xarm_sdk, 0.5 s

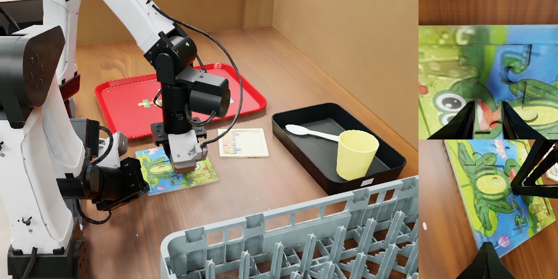R 155 0 18, 64 45 -62, 76 -30 57, 0. L 238 54 18, 0 0 -100, -100 -1 0, 23. Camera 101 -631 570, 23 78 -58, 96 -28 0
right.set_servo_cartesian([154.9, -0.1, 17.6, 137.4, -32.9, 94.7])
right.set_gripper_position(0)
left.set_servo_cartesian([238.0, 53.6, 17.8, 179.9, 0.0, -89.2])
left.set_gripper_position(213)

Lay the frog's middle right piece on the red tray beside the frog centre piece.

right.set_servo_cartesian([151.9, -3.5, 11.8, 138.4, -32.0, 94.7])
left.set_servo_cartesian([235.6, 56.7, 13.1, 178.8, 0.6, -89.3])
left.set_gripper_position(59)
